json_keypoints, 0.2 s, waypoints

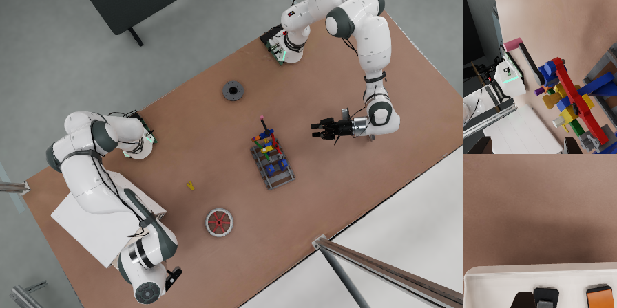R 544 -630 313, -22 -5 -97, 28 -96 -1, 0. L 478 254 236, -52 -77 -37, 54 4 -84, 56. Camera 547 -258 1466, -16 9 -98, 56 83 -1
{"right": {"points": [570.9, -623.4, 430.1, 541.3, -620.3, 313.4, 547.0, -639.5, 313.1]}, "left": {"points": [540.1, 345.9, 280.9, 498.2, 255.4, 204.1, 457.3, 252.1, 267.7]}}

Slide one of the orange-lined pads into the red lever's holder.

{"right": {"points": [535.3, -666.8, 479.5, 508.1, -662.9, 362.2, 514.3, -681.9, 361.9]}, "left": {"points": [540.3, 345.7, 280.9, 498.2, 255.4, 204.0, 457.3, 252.0, 267.9]}}
